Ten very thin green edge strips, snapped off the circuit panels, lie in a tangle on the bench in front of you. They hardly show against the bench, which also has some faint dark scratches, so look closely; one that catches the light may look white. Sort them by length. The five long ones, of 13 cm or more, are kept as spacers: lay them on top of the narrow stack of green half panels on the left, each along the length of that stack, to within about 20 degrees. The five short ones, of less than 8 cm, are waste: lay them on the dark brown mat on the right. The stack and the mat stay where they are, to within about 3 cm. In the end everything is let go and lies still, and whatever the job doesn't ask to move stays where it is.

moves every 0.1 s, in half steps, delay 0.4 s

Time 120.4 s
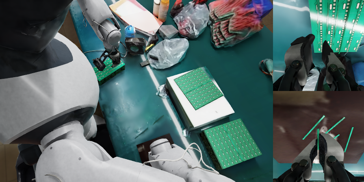C562 R528729273499600500468499595002e537596240 L471713407502600500439501580010e431588434

R502514483500510500499
R504516489500506500499
R503514490500504500499
R502512492500504500499
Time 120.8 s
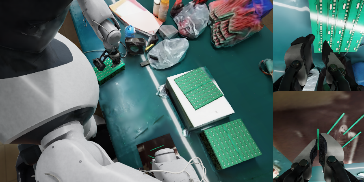C562 R531732267499600501482499598002e535597235 L471713407502600500439501580010e431588434

R502512492
R502508496
R502508496
R502512496
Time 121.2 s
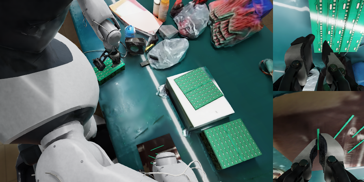C562 R531735265499600500486500599002e535599234 L471713407502600500439501580010e431588434

R502508496
hold
hold
hold
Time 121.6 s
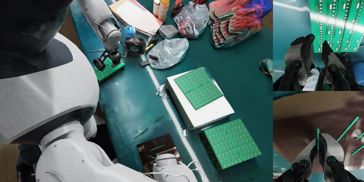C562 R532737264499600500487499599002e535601234 L471713407502600500439501580010e431588434

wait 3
R500500500500502500514
R500500500500502500510
R500500500500502500507
hold
hold
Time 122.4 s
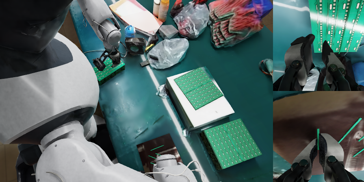C562 R532737264499600500487499599004e535601234 L471713407502600500439501580010e431588434

hold
R500482500 L500480500
R500462500 L500460500
R501440503 L502436501
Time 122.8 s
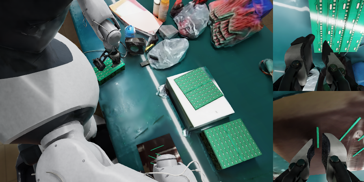C562 R532737264499600501487499599011e535600233 L471713407502600500439501580010e430587434

R501426503 L502422501
R504420505 L504428502e475444488
R504418505 L504438502e483446486
R507442504 L501466503
R505468503 L504488502
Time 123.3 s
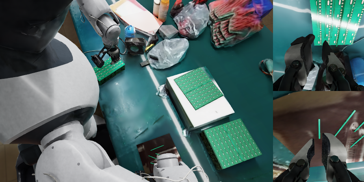C562 R531727263499600500487500599011e532593230 L470702406501600500439500580010e426581434

R502482501
R500484500 Le516486491
R500484500 Le517482489
R500484500
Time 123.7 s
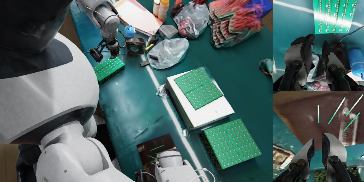C562 R532715264499600501488499599011e528583226 L471694407502600500439501580010e423574432

R500486500
R498492499
hold
hold
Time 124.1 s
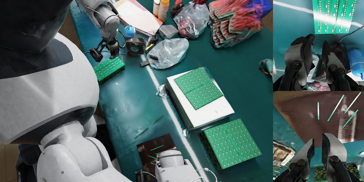C562 R532712264499600501488499599011e527581225 L471694407501600500440501580010e424572431

hold
hold
hold
hold
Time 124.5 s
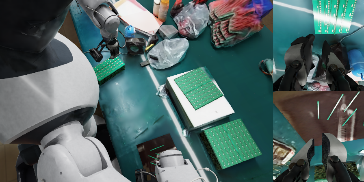C562 R532711264500600501488499599011e526580225 L471694407501600500439501580010e424572431

hold
hold
hold
hold
